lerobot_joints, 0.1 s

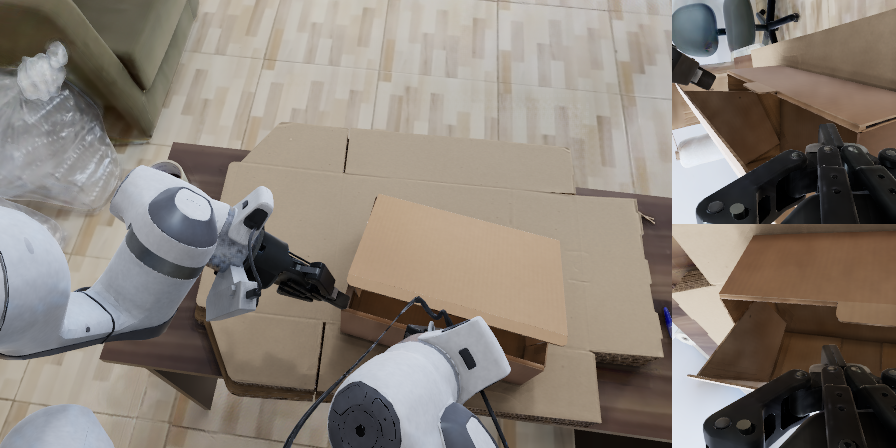R joints -3 -64 68 -161 21 125 47, 280 -100 244, 49 -39 -78, 33 91 -25, 0. L joints -52 -17 46 -158 -60 124 45, 327 79 205, -14 -83 -54, 9 53 -84, 0. Camera 59 49 966, 46 6 -89, 14 -99 0
{"right_j1.pos": -3.2, "right_j2.pos": -64.5, "right_j3.pos": 67.5, "right_j4.pos": -161.3, "right_j5.pos": 21.3, "right_j6.pos": 125.5, "right_j7.pos": 47.3, "right_grip.pos": 0, "left_j1.pos": -51.6, "left_j2.pos": -17.5, "left_j3.pos": 45.6, "left_j4.pos": -157.6, "left_j5.pos": -60.0, "left_j6.pos": 123.6, "left_j7.pos": 45.3, "left_grip.pos": 0}

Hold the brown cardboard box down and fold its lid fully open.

{"right_j1.pos": -3.5, "right_j2.pos": -64.3, "right_j3.pos": 67.6, "right_j4.pos": -161.5, "right_j5.pos": 21.2, "right_j6.pos": 126.2, "right_j7.pos": 47.1, "right_grip.pos": 0, "left_j1.pos": -52.7, "left_j2.pos": -16.6, "left_j3.pos": 45.6, "left_j4.pos": -157.9, "left_j5.pos": -62.0, "left_j6.pos": 124.2, "left_j7.pos": 46.6, "left_grip.pos": 0}
